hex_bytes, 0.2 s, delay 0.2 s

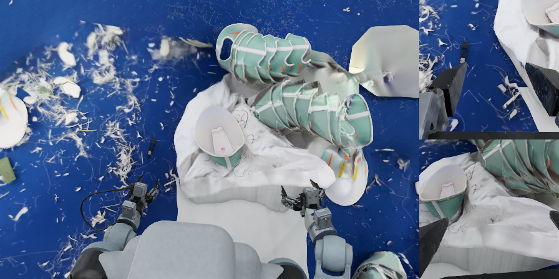R 307 1157 216, -14 61 78, 98 -4 20, 101. L -230 1320 263, 19 58 79, 97 1 -24, 60. Camera 1529, 1 95 31, 100 -1 0

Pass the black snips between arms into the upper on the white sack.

8597338FE8267567CC00079C7809427FD7BB814B80
